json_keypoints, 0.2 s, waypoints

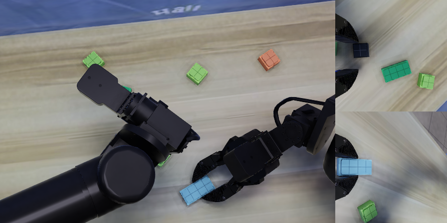R 170 -70 22, -21 67 -71, 96 29 0, 30. L 304 24 58, 16 13 -98, 65 -76 1, 48. Camera 154 7 972, 18 -5 -98, -25 -97 0
{"right": {"points": [195.2, -150.9, 106.8, 146.3, -77.5, 21.7, 194.5, -62.7, 21.7]}, "left": {"points": [284.8, 9.1, 175.1, 326.0, -1.4, 57.9, 282.3, 50.1, 57.4]}}

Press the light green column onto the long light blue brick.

{"right": {"points": [195.2, -151.6, 106.9, 160.9, -73.7, 21.7, 180.3, -67.7, 21.7]}, "left": {"points": [292.3, -10.8, 181.4, 335.9, -34.9, 67.0, 309.5, 28.2, 64.1]}}
